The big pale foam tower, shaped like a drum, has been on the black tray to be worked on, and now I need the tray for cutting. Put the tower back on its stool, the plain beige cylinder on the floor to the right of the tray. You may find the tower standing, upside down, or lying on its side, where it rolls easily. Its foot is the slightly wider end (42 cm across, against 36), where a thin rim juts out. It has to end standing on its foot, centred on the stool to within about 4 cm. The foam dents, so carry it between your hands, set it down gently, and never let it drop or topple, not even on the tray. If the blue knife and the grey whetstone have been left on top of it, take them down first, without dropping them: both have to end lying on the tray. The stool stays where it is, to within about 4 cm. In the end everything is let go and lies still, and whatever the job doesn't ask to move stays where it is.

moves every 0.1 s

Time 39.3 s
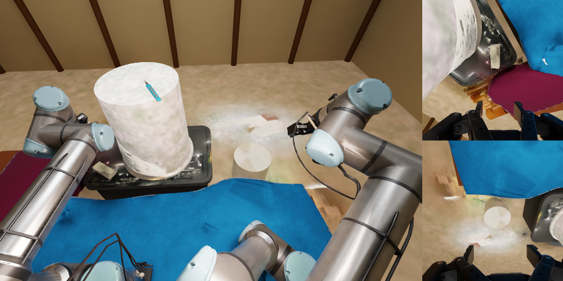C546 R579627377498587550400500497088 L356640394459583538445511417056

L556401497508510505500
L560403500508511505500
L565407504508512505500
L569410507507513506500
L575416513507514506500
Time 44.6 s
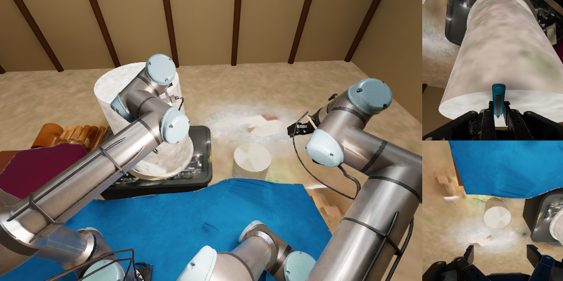C546 R579627377498587550400500497088 L438610425464564568413501452019

hold
L501496499
L501491499
L501481499
L501471500
L501469500
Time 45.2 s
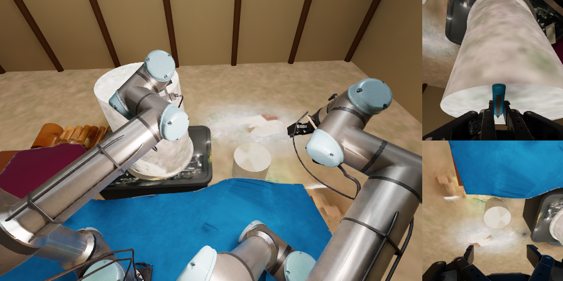C546 R579627377498587550400500497088 L438606424464564568412501452019

L501469500
L501477500
L501484500
L501491500
L501495500
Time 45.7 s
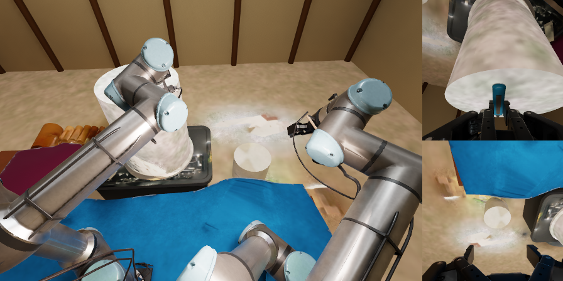C546 R579627377498587550400500497088 L438600424464564568412501452019

L501497500
hold
hold
hold
hold
